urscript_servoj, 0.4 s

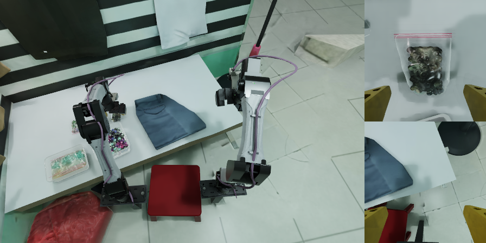R joints -12 77 98 -82 -7 -12, 278 -269 317, 50 2 -86, 3 -100 0, 94. L joints 11 128 102 -61 1 11, 435 310 42, 6 -1 -100, 0 -100 1, 87. Camera -200 -38 949, 52 -3 -85, -7 -100 -1
servoj([-0.2135, 1.3373, 1.7166, -1.4378, -0.1223, -0.2146]) # right
rq_move(0) # right
servoj([0.1861, 2.2306, 1.7855, -1.0660, 0.0171, 0.1861]) # left
rq_move(19) # left

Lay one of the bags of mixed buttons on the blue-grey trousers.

servoj([0.1858, 2.2761, 1.7216, -0.9402, 0.0171, 0.1796]) # left
rq_move(33) # left
